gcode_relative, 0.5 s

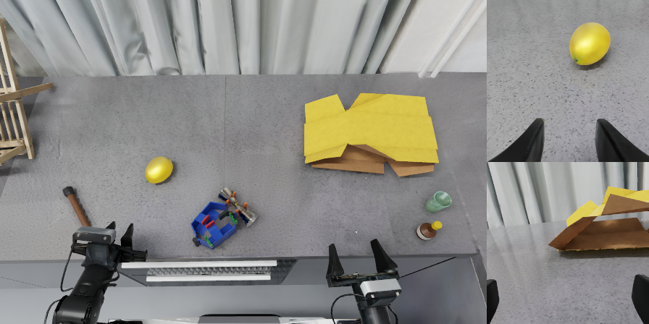R 185 -268 105, 99 12 -2, 11 -98 -13, 100. L 232 280 103, 86 -5 -50, -11 -99 -9, 36. Camera 6 -14 864, 47 0 -88, 0 -100 0

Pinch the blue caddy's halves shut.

T2 G91 G1 X-5.2 Y6.7 Z21.6 A0.4 B3.4 C1.4 S35.4
